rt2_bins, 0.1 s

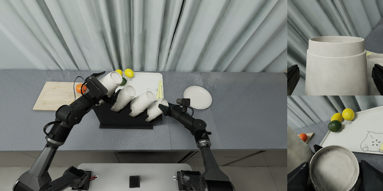R 333 -157 177, 71 63 -32, 42 -74 -53, 62. L 329 106 371, 85 -49 -20, -52 -67 -54, 91. Camera -82 -27 883, 56 -2 -83, 1 -100 3

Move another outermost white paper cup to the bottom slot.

0 128 128 128 128 128 128 132 128 128 128 128 128 128 36
